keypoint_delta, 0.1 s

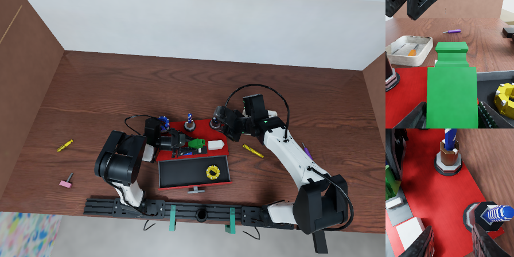R 117 768 327, -61 74 29, 37 -5 93, 32. L 17 828 270, 99 14 -1, 0 0 -100, 30. Camera 931, 1 92 38, 100 -1 0

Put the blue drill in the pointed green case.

R472474515508508502515505509 L500500500500500530500500470
